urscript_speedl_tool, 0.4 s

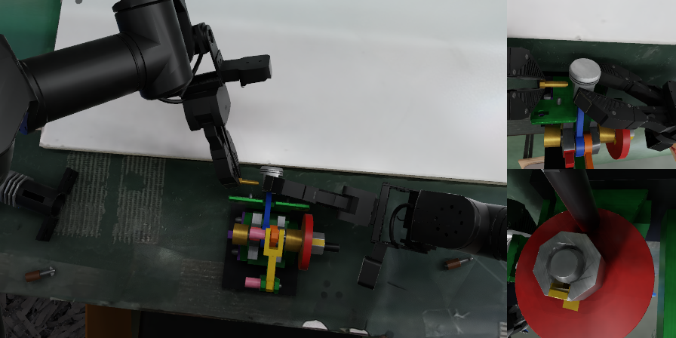R 34 854 133, -93 24 29, -26 -96 -6, 40. L -37 851 145, 24 69 -69, -9 -69 -72, 11. Camera 893, 0 98 19, 100 0 0

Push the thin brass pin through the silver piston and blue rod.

speedl(in_tool([0.000, 0.000, 0.000, 0.00, 0.00, 0.00]), a=5) # right
rq_move(255) # right
speedl(in_tool([0.019, -0.003, 0.006, 0.00, 0.00, 0.00]), a=5) # left
rq_move(255) # left
